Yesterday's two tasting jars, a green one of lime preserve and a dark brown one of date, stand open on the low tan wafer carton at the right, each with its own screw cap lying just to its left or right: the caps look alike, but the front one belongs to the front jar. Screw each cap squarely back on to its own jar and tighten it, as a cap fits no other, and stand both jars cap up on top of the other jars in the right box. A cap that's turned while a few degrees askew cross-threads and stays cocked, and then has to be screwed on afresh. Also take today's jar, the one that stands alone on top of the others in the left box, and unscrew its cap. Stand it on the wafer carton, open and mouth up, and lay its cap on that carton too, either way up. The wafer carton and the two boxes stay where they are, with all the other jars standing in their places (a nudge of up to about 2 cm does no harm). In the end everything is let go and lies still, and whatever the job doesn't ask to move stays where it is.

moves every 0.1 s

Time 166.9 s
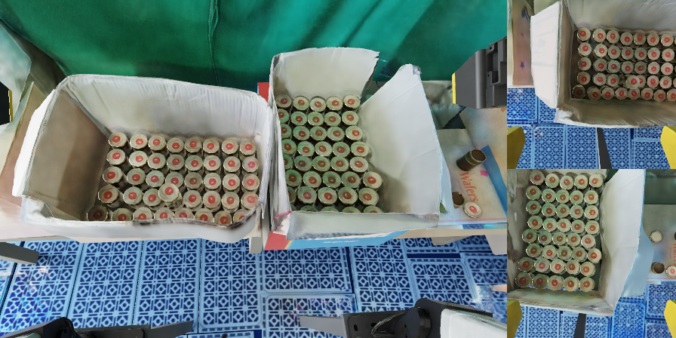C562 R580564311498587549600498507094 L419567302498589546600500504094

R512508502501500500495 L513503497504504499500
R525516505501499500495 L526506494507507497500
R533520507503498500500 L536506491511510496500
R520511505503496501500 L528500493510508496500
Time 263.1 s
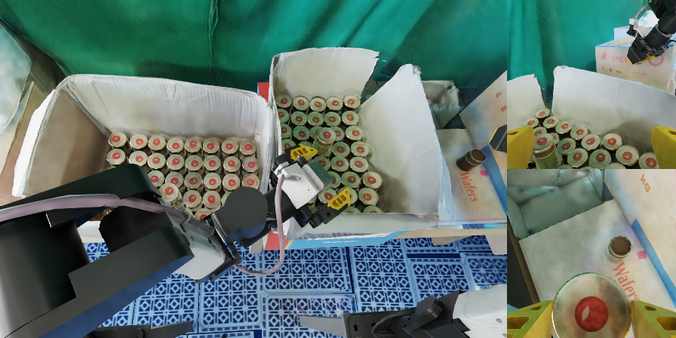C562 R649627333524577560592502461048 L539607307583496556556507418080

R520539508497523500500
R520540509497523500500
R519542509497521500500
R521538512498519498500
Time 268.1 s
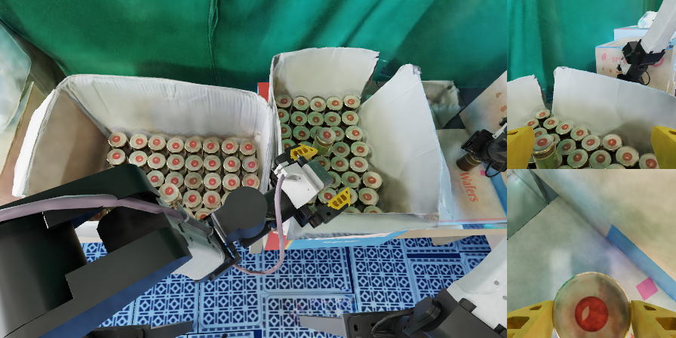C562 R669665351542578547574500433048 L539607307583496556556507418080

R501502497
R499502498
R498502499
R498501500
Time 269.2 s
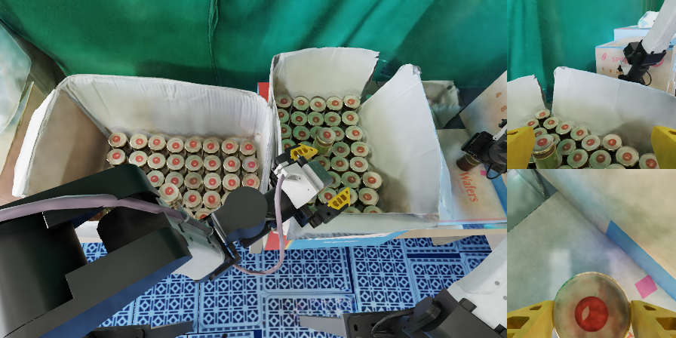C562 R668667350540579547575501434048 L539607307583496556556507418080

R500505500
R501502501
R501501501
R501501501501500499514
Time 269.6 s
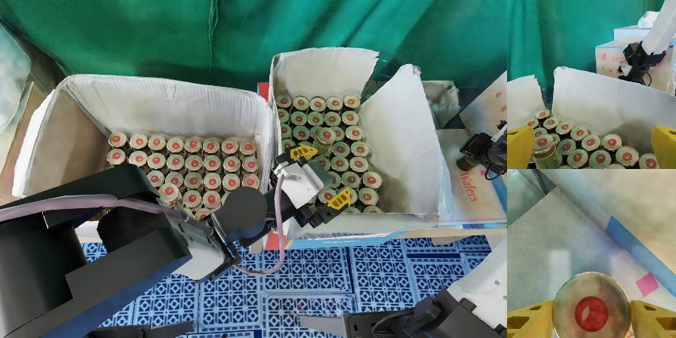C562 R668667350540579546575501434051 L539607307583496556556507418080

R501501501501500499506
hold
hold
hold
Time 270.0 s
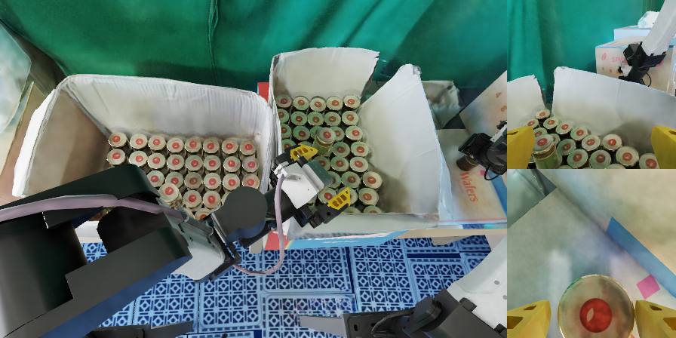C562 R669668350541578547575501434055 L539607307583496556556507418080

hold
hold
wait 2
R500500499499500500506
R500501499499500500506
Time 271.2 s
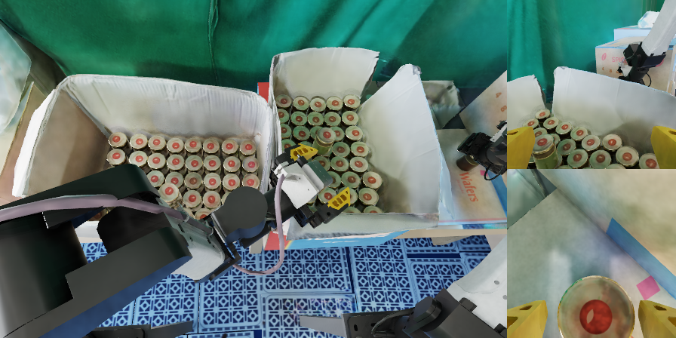C562 R669669350541578547575500434059 L539607307583496556556507418080

R502512502
R502510504
R504505506
R505502508
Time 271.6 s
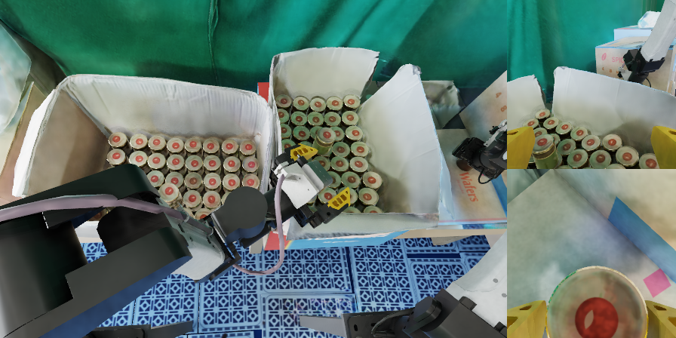C562 R668674350539580545575500434059 L539607307583496556556507418080

R505502508
R505501507
R504501506
R503501506
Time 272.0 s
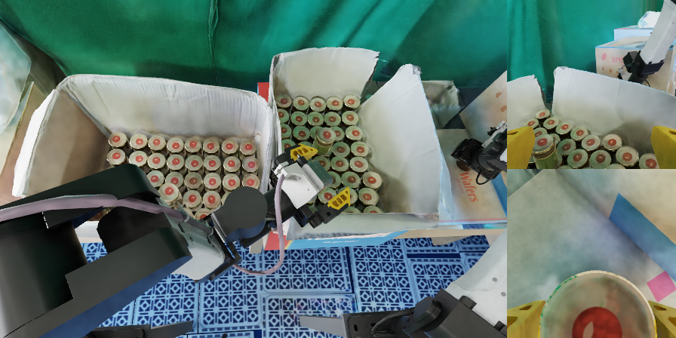C562 R668676350539580546575500434059 L539607307583496556556507418080

R503499506
R503498505
R504496505502500498496
R504495506
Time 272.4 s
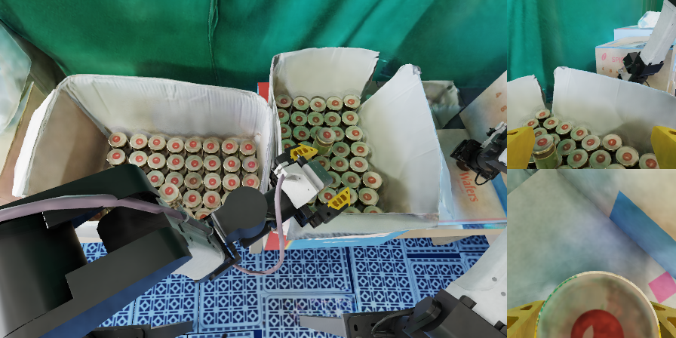C562 R669676350540580546575500434058 L539607307583496556556507418080

R503496505
R503496505
R502497504
R502498503
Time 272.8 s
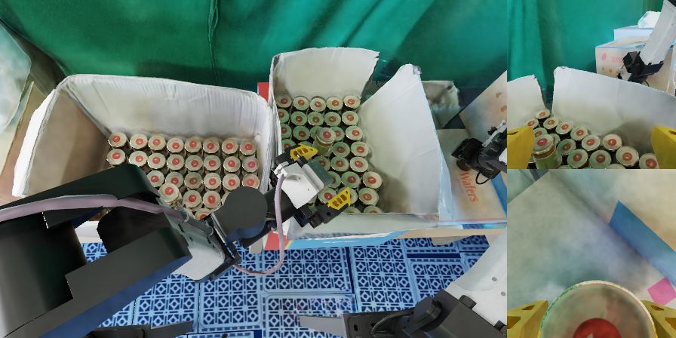C562 R669676351540579547575500434057 L539607307583496556556507418080

R501499501500500500494
R501500500500500500494
R500500500500500500488
R499501500500500500488
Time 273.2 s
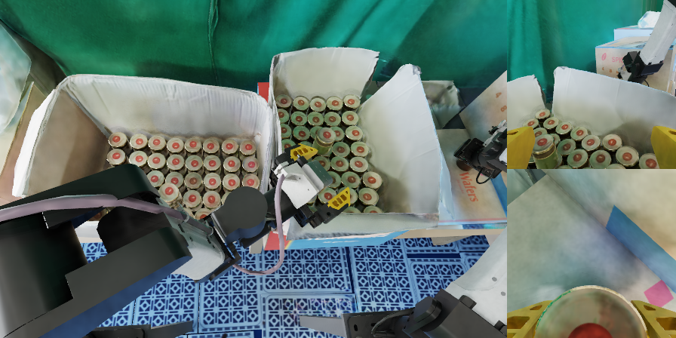C562 R670675351541578546575500434048 L539607307583496556556507418080

R499501500500500501488
R499501500500500501494
R499500500500500501494
R499500500500500501494
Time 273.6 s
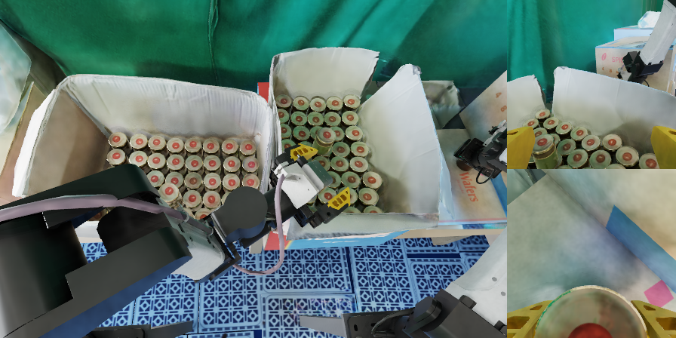C562 R670675351541578546575500434048 L539607307583496556556507418080

R499500500500500501504
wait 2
R502490503
R504480506
R504471506
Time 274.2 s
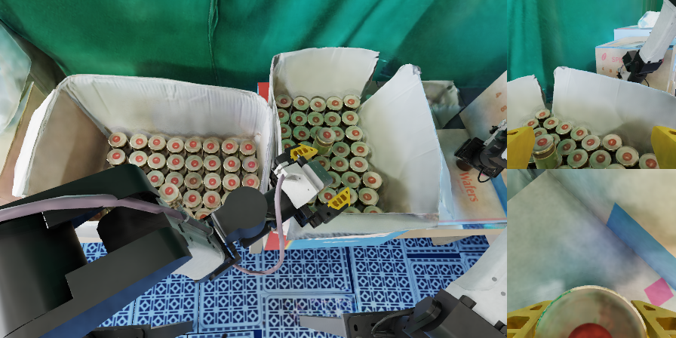C562 R670675351539580544575500434048 L539607307583496556556507418080

R505461507503500498500
R498441500504500497500
R491421495504500497500
R495426498505500496500
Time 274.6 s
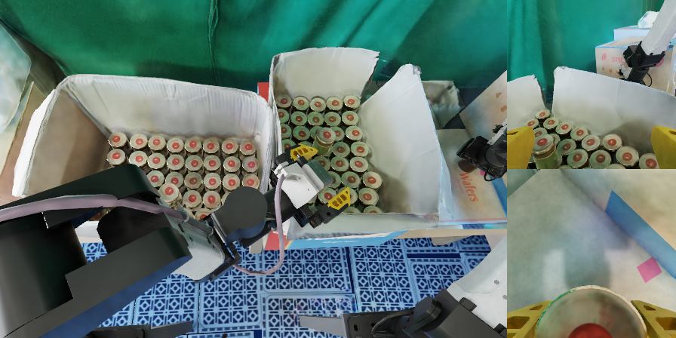C562 R667667348537583542575500434048 L539607307583496556556507418080

R492420496507499494500
R481424486506497496500
R470424476505490499500
R470419477506485499500
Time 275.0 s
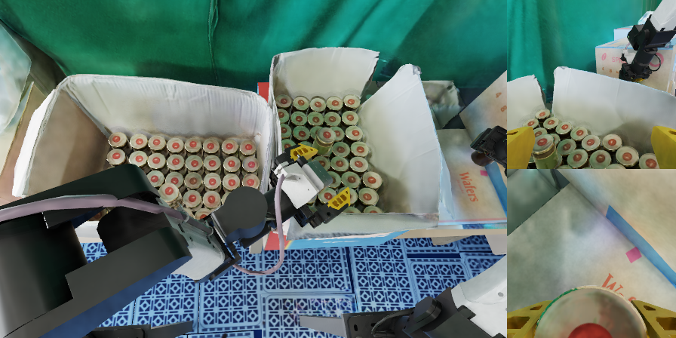C562 R660649342535582545578502437048 L539607307583496556556507418080

R472420481508478498500
R476425480508475498500
R476437479507472499500
R474444481507471500500
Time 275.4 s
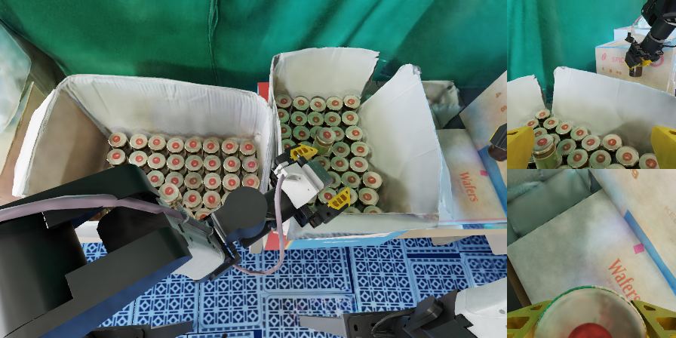C562 R653630335520582554589507455048 L539607307583496556556507418080

R471449484508469500500
R469449486510468499500
R469447489512468498500
R469444491513468497500
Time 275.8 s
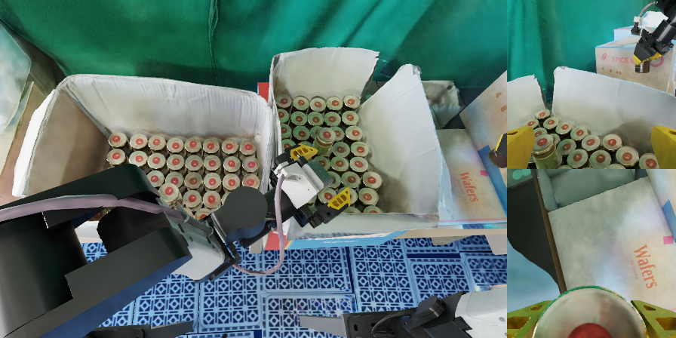C562 R643623327497582557597517481048 L539607307583496556556507418080

R468443493514468496500
R467443494516469495500
R478453499515477493500
R476457499515478494500
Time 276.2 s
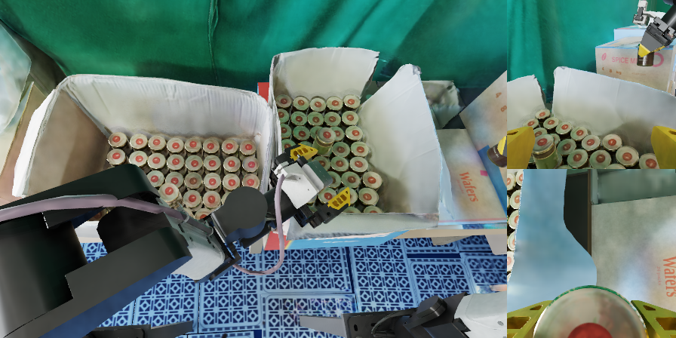C562 R634615324479578559598520508048 L539607307583496556556507418080

R469460495513477496500
R474464496512481496500
R473464498514480495500
R467466496513478496500
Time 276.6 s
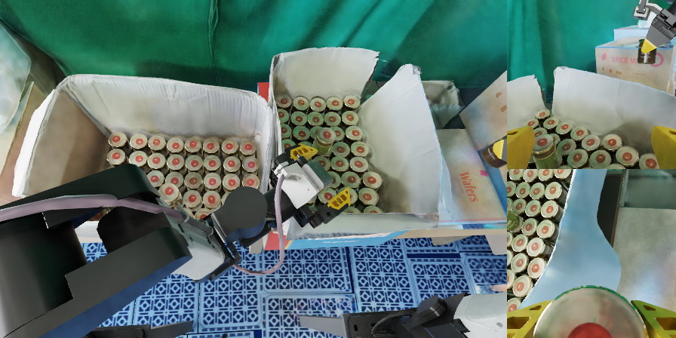C562 R626611320466576556594523526048 L539607307583496556556507418080

R468469496512481497500
R466471499513481496500
R458474499513479497500
R455477497512480499500
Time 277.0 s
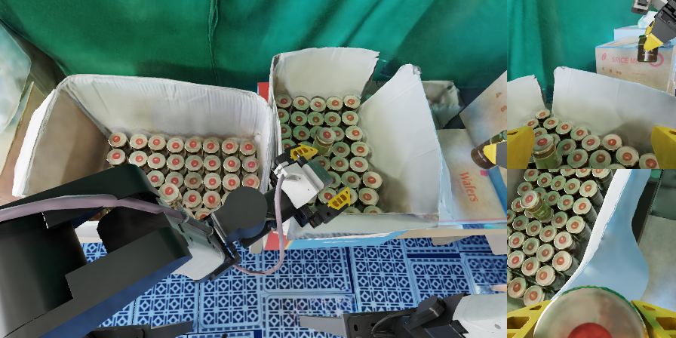C562 R616607319456573552587521544048 L539607307583496556556507418080

R453482496511480500500
R450487493510481501500
R447490493509481502500
R446490492509481503500
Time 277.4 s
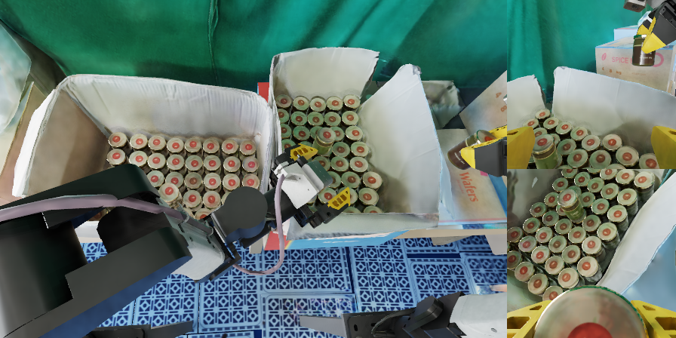C562 R603606318445570545577520561048 L539607307583496556556507418080

R447490491509481503500
R447491491508481503500
R447491491508481503500
R447491490508482504500
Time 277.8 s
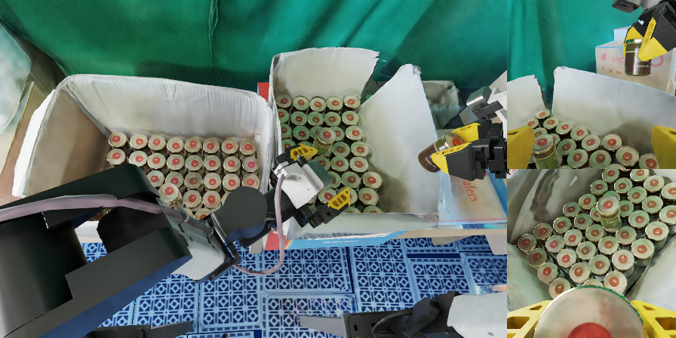C562 R588607316436568535562520576048 L539607307583496556556507418081

R448492489508483505500
R448492488507483505500
R448492488507483505500
R451492488506484505500
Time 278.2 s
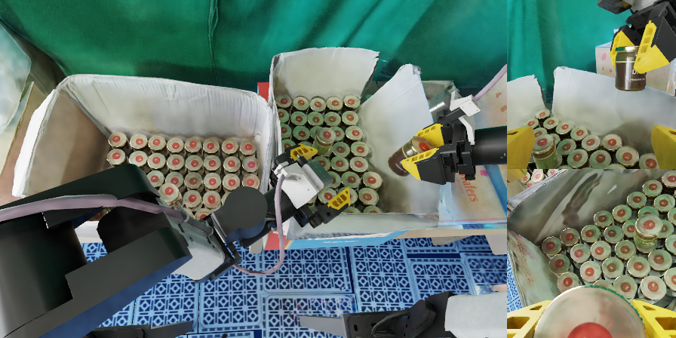C562 R573607314429566523546519587048 L539607307583496556556507418081

R464492490506489505500
R469492491505491505500
R472492492505492505500
R471492492505492504500
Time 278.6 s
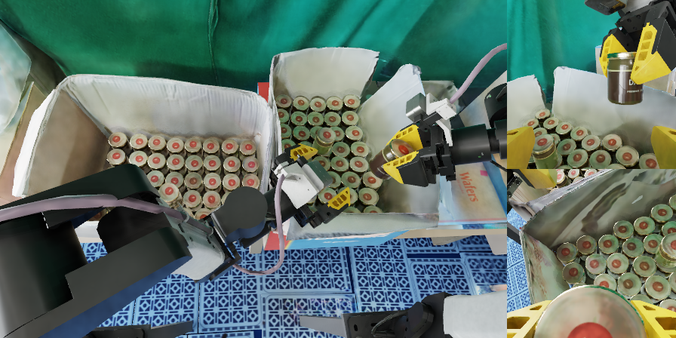C562 R564608313425565516536520591048 L539607307583496556556507418081

R475492493505493504500
R478492493505494504500
R482492494505496504500
R483492493505496504500
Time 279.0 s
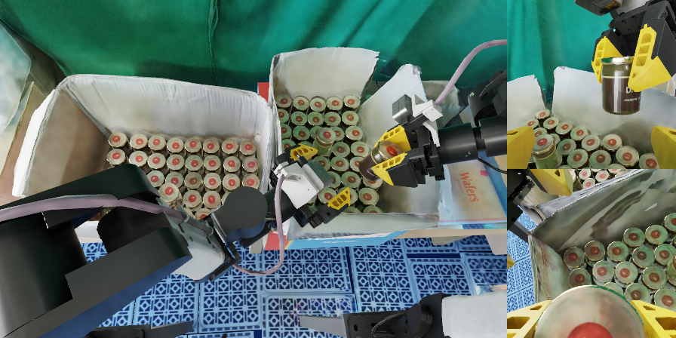C562 R560608312424564511530519593048 L539607307583496556556507418081

R483492493505496505500
R483492493505496505500
R483492494505496504500
R486492494504497504500
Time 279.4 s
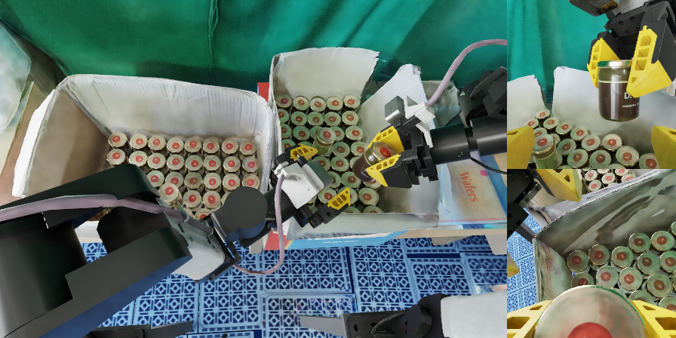C562 R557608312423563509527519595048 L539607307583496556556507418081

R489491494504499504500
R492491495504500504500
R492491495503500504500
R492492495503500504500
R492492495503500504500
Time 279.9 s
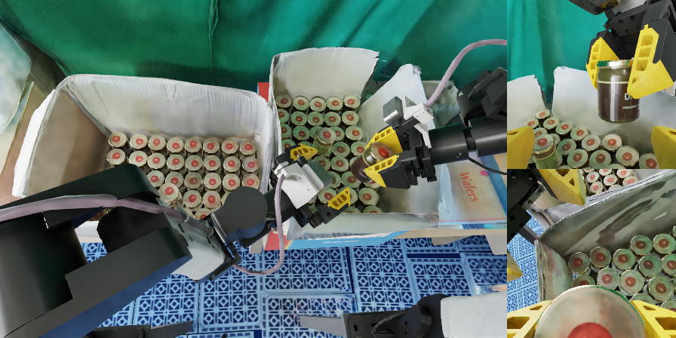C562 R556607311423563509526518595048 L539607307583496556556507418081

R494493496503500503500
R496495498502500503500
R498498499
hold
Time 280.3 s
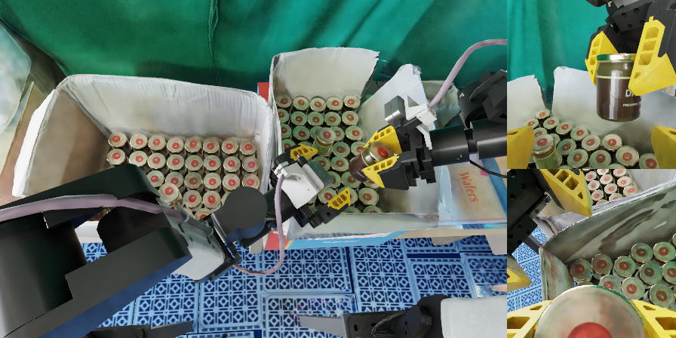C562 R555606310421560511526517595048 L539607307583496556556507418081

hold
hold
hold
R487498501
R475496502
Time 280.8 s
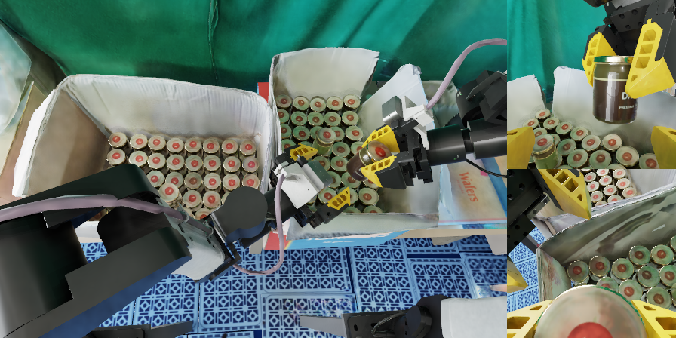C562 R552606311421560511524513596048 L539607307583496556556507418081

R477494500
R479493497495503501500
R481495498495504500500
R479496497494503500500
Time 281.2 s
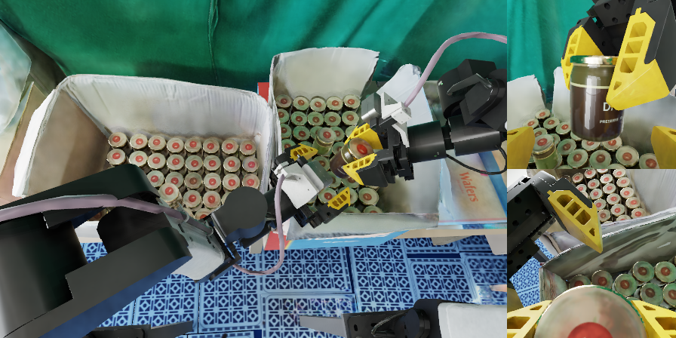C562 R544604311421560511522511597048 L539607307583496556556507418081

R487497498494503500500
R492499496494504500500
R493499496496503500500
R492498494497502499500
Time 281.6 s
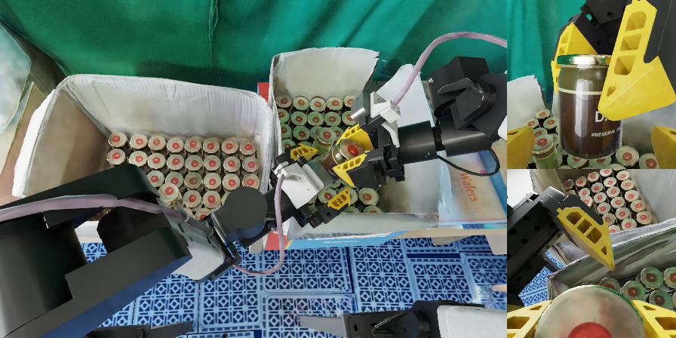C562 R540603309420560510523514596048 L539607307583496556556507418081

R493498495497502499500
R494499496497503499500
R496500497497503499500
R496500497497502499500
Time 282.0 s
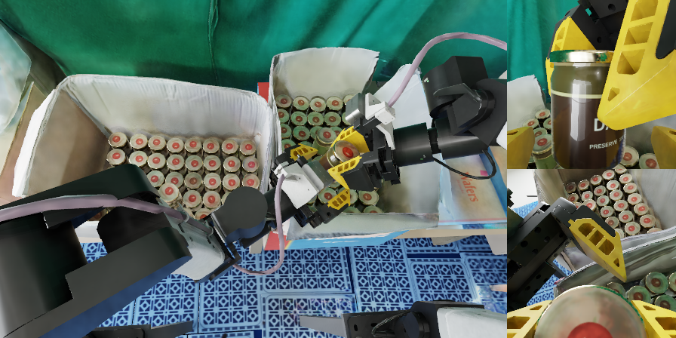C562 R538602308420559510523515596048 L539607307583496556556507418081

R496500497498502498500
R498501498498502498500 L500500500500500500482
R500501499498502498500 L500500500500500500482
R502502501498502498500 L500500500500500500492
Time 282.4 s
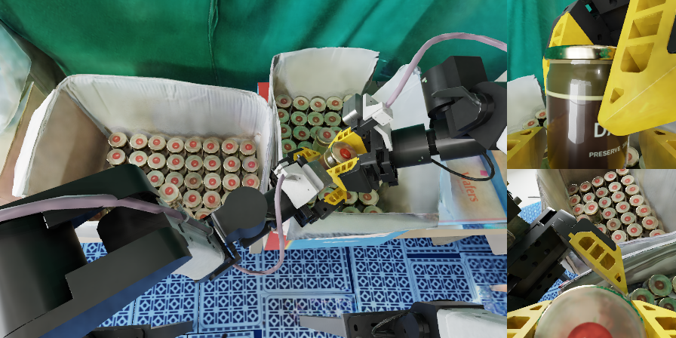C562 R537601307420559510523515596048 L539607307583496556556507418063

R502503501498502498500
R502503501498502498500
R502503501498502498500
R502503501 L500500500500500500460
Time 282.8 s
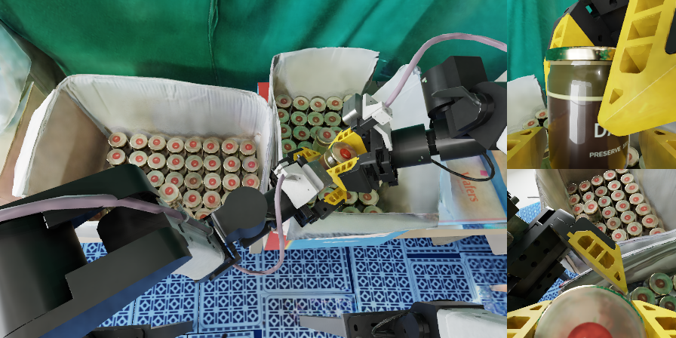C562 R537601307420560510524516596048 L539607307582496557557507418056

R501502501 L500500500500500500460
R501501501 L501500500501500500460
R501501501 L501500500501500500460
R501501501 L501500500500500500460
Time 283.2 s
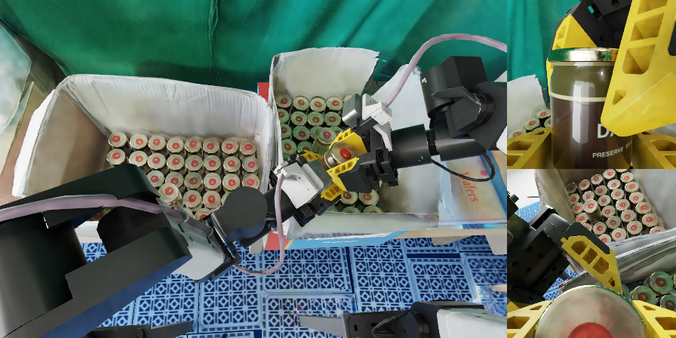C562 R537602307421560510525517595048 L539607307582496557557507418048

hold
R501501501
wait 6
R501501501500500499514
R501501501500500499505
hold
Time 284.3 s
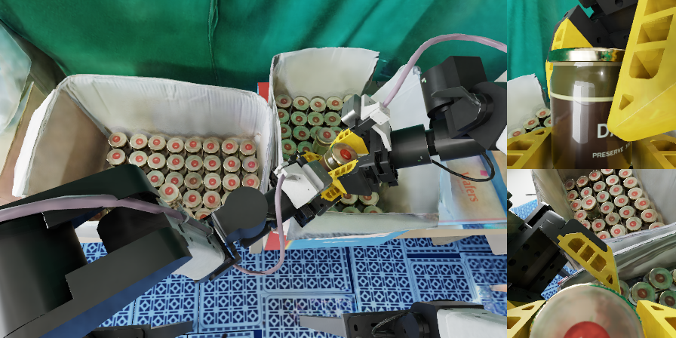C562 R537602307422562510526517595055 L539607307582497557557507418048

R499498501
R499498500
R499498500
R499498500
R499498500501499502511
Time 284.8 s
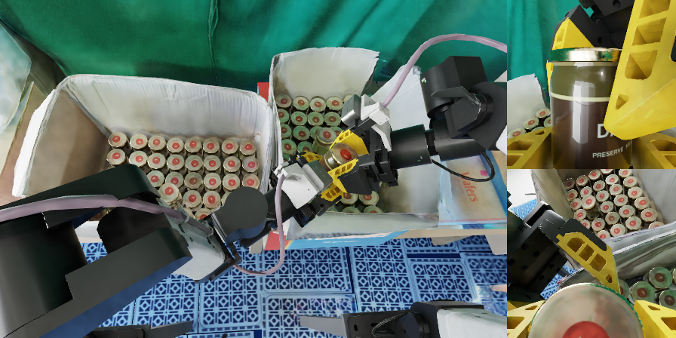C562 R537602307422562510526517595056 L539607307582497557557507418048

R499498501501499502511
R499498500501499502506
R499498501
hold
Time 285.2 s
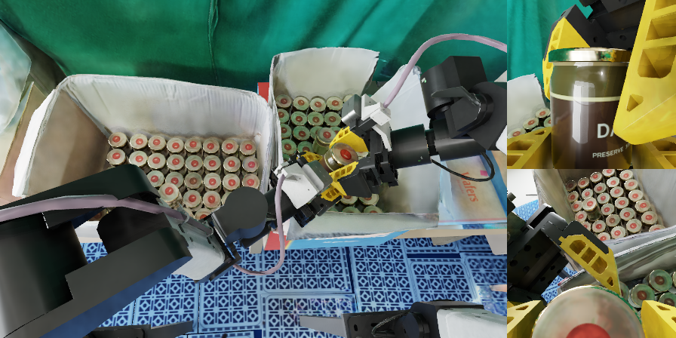C562 R537602307421561510525516595063 L539607307582497557557507418048

hold
R502498501500496494500
R503496500501492488500
R505496500503489482500
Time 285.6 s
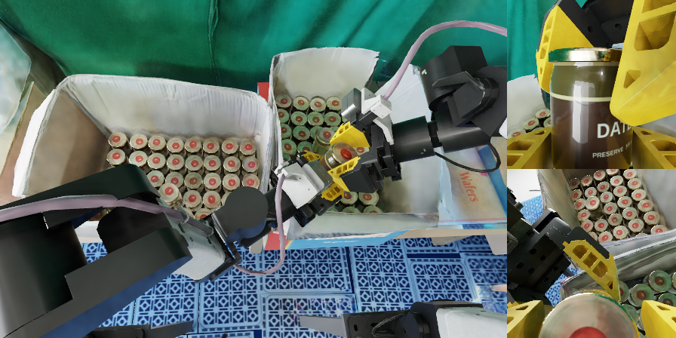C562 R537599307423564506521516596063 L539607307582496557557507418048

R507498500504487479500
R509501501504487477500
R511502501504487477500
R511502500504487476500
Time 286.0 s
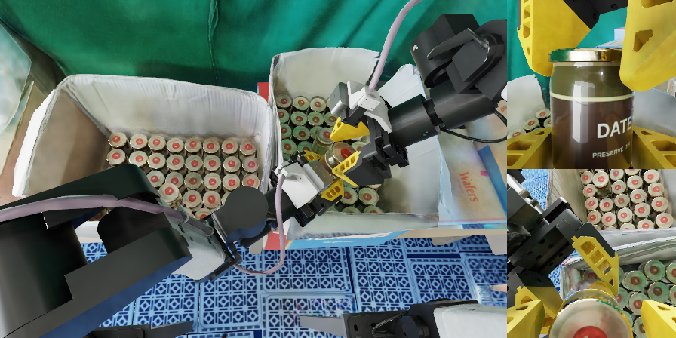C562 R537596307436577498510511599063 L539607307582496557557507418048

R512502500504487476500
R512501500504486476500
R514501501504487475500
R514501501504487475500
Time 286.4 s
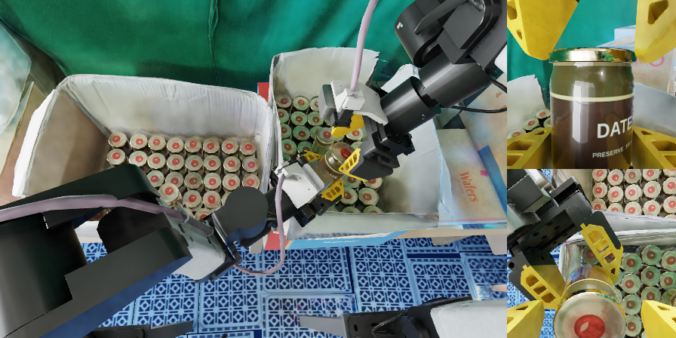C562 R538593307453588493497506600063 L539607307582496557557507418048

R515500501503487475500
R513503501504487481500
R511505502505486488500
R510505500504490492500
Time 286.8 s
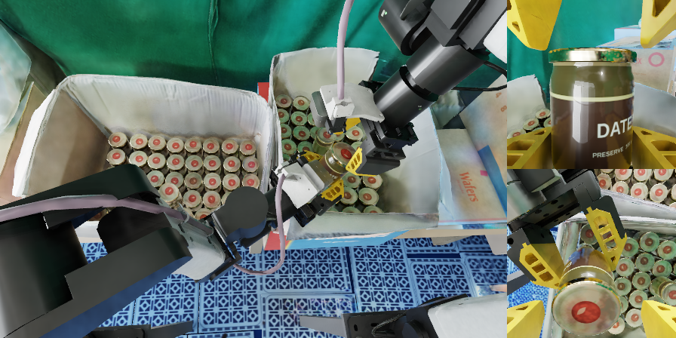C562 R540592308467594492485503599063 L539607307582496557557507418048

R508504499502493494500
R506504499500497495500
R505503498500498495500
R505503498500499495500
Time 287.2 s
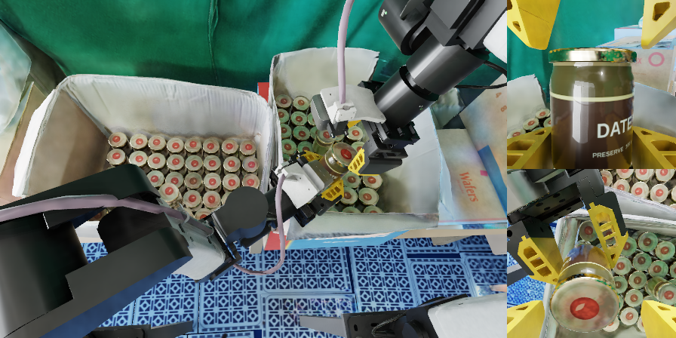C562 R540592308468594492482502598063 L539607307582496557557507418048

R505503498499499495500
R504503499499499496500
R503502500
R501501500
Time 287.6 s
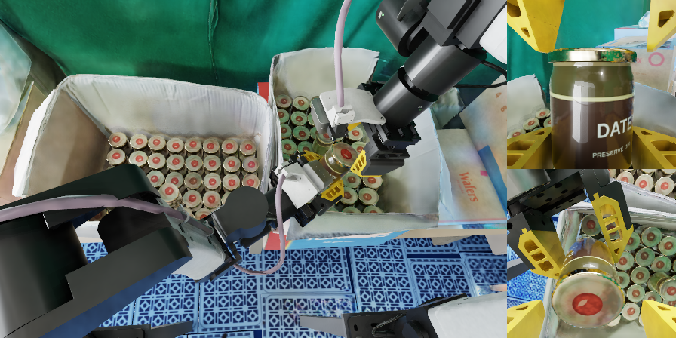C562 R542593308472595491481503598063 L539607307582496557557507418048

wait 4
R500503500
R500506500
R500509499500500501500
R500509498
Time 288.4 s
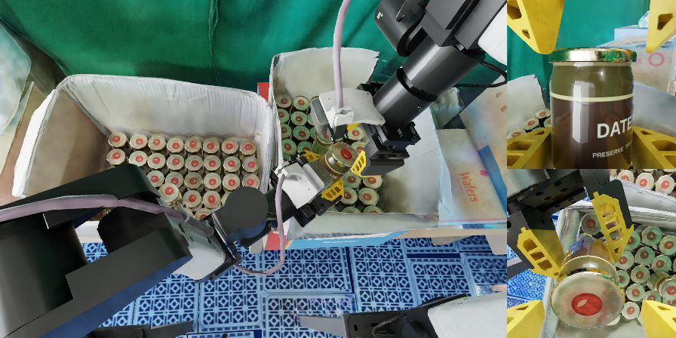C562 R542593308472596491481503598063 L539607307582496557557507418048

R500510497
R499510497
R499509496
R499507496
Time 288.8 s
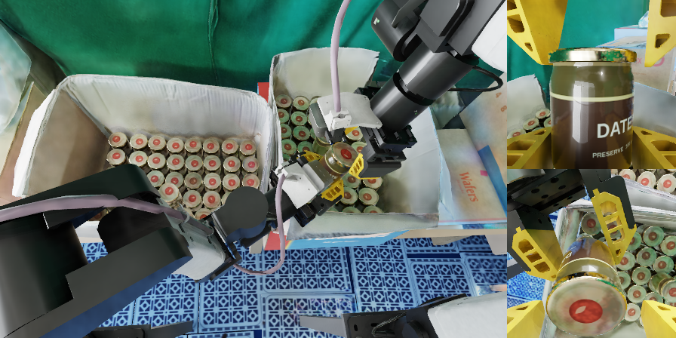C562 R542595308472596491480504598063 L539607307582496557557507418048

R499505496499501501495
R500504497499501501495
R500504497
R499502497
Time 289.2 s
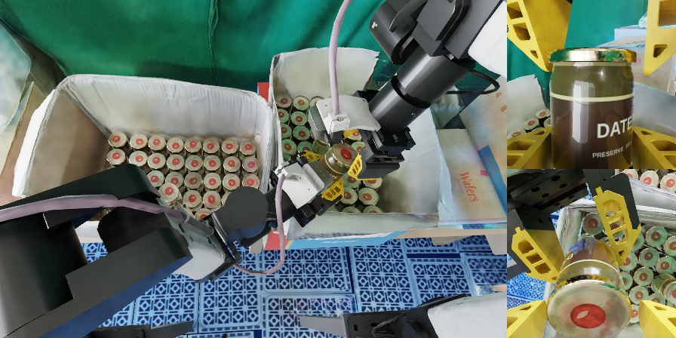C562 R542596308473596490480505598059 L539607307582496557557507418048

R499500498
R499498499
R499498499501500502495
R499498499501500502495
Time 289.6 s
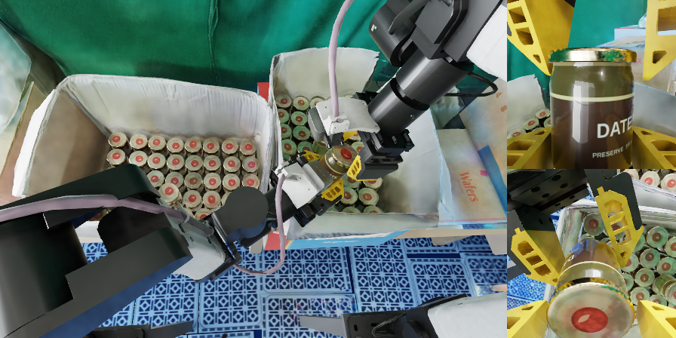C562 R541597307472595490480504598056 L539607307582496557557507418048

R500498499500500501490
R500499500500500500490
R500499501500500500490
R501499501500500500490
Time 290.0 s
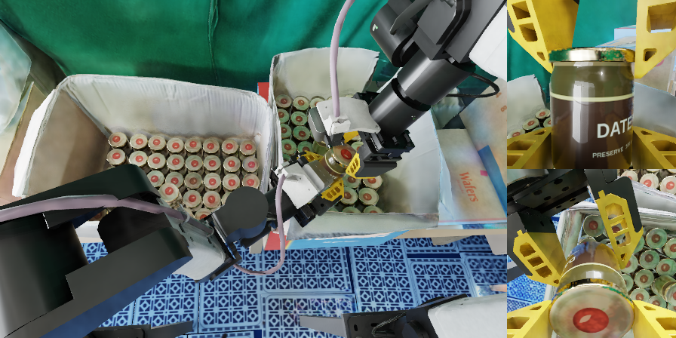C562 R541597307471595490480504598048 L539607307582496556557507418048

R501499501500500500495
R500499500500500500495
R500499501500500500495
R500499501500500500505
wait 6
